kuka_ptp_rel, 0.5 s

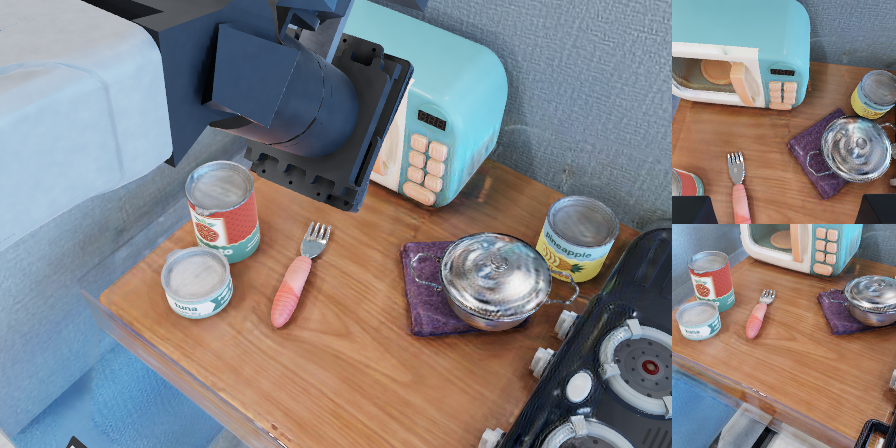R joints 5 72 65 -41 -1 -3, 318 29 195, 67 8 -74, 13 -99 2, 28. Camera 42 -183 569, 51 40 -76, 61 -79 0

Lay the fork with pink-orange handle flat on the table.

PTP_REL {A1 4.62, A2 2.97, A3 -7.62, A4 3.58, A5 -0.38, A6 -1.21}
GRIP(28.1)
